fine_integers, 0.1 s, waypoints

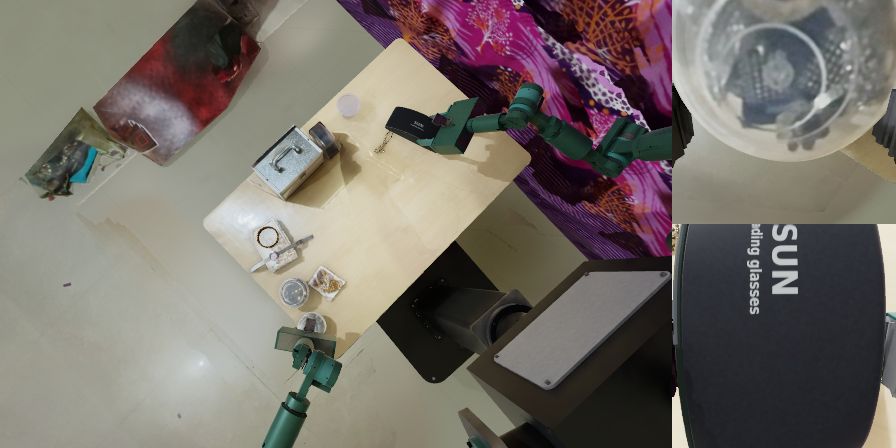R 477 -256 76, 50 20 -84, 38 -93 0, 79. L 239 407 33, 1 1 -100, -76 -65 -1, 79. Camera 325 233 1142, 10 -8 -99, -64 -77 0
47695,-25554,7560,-28614,-5609,-8425,7869,23935,40722,3332,-28435,13168,-33,7933

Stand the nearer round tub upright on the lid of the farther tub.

47709,-18891,7824,-27927,-7123,-8302,3775,23786,40644,2687,-28447,13194,-88,7446
